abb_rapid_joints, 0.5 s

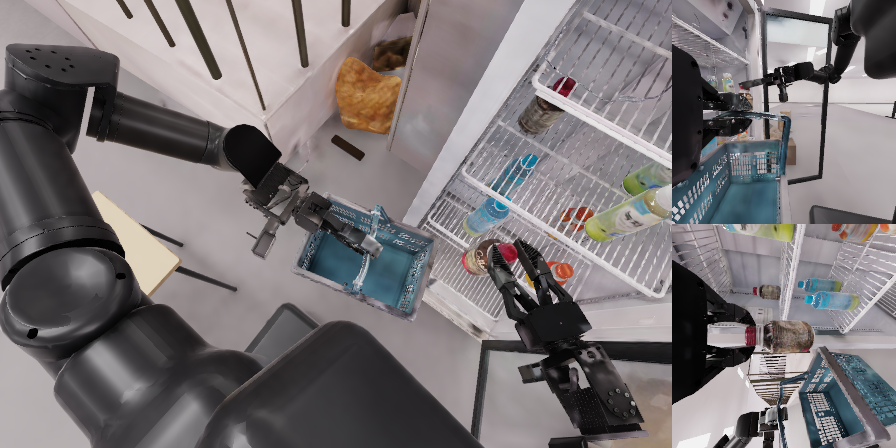R joints 3 -59 16 -135 129 -21 -8, 419 -80 370, 58 77 -26, -80 60 0, 36. L joints 109 104 67 -111 -50 -26 35, 292 102 296, 17 -97 -18, -5 18 -98, 15. Camera 123 51 937, 24 20 -95, 64 -77 0
T_ROB_R: MoveAbsJ [3.1,-59.5,15.6,-135.0,129.4,-20.9,-7.6], vmax, fine, tool0;
T_ROB_R: g_MoveTo 36.2;
T_ROB_L: MoveAbsJ [108.9,104.2,67.3,-111.2,-50.0,-26.5,34.8], vmax, fine, tool0;
T_ROB_L: g_MoveTo 15.3;

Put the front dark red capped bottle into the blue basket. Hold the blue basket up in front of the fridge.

T_ROB_R: MoveAbsJ [-0.1,-58.0,22.4,-126.5,136.8,-13.0,-26.7], vmax, fine, tool0;
T_ROB_R: g_MoveTo 0.0;
T_ROB_L: MoveAbsJ [98.7,128.5,64.8,-90.8,-50.2,-40.8,41.4], vmax, fine, tool0;
T_ROB_L: g_MoveTo 0.0;
